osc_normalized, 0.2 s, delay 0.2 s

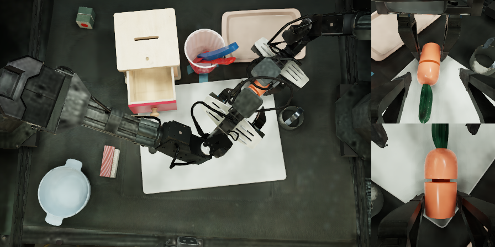R 80 -177 30, -34 33 -88, 70 71 0, 38. L 26 -139 87, 66 -55 -52, -64 -77 0, 61. Camera -195 8 864, 20 0 -98, 3 -100 0

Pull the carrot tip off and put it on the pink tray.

[0.000, 0.000, 0.000, 0.000, 0.004, -0.005, 1.00, -0.003, -0.001, -0.001, 0.000, 0.000, 0.000, -0.98]
